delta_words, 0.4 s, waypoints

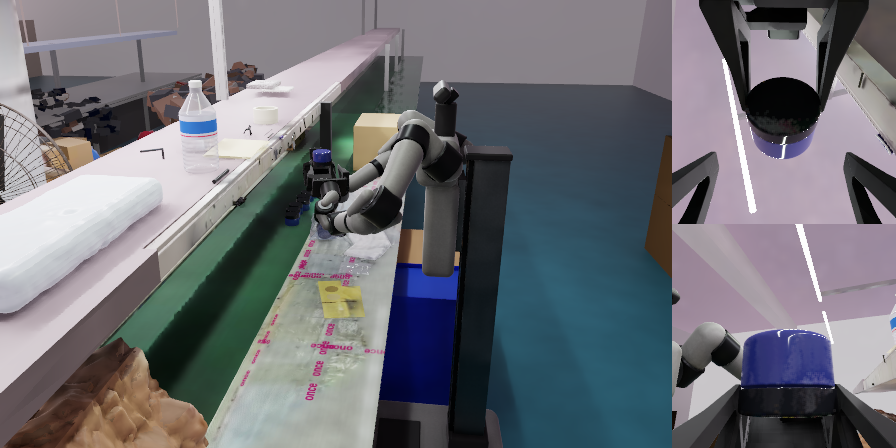R -45 474 1862, 12 -71 -70, -98 0 -17, 57. L -33 478 1799, -16 -42 89, -99 1 -17, 80. Camera 834, 0 34 94, 100 0 0

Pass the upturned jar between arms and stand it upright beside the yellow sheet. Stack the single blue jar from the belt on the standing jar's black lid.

R right 0 close 12 L left 5 up 17 away 28 tipaway 0 close 4
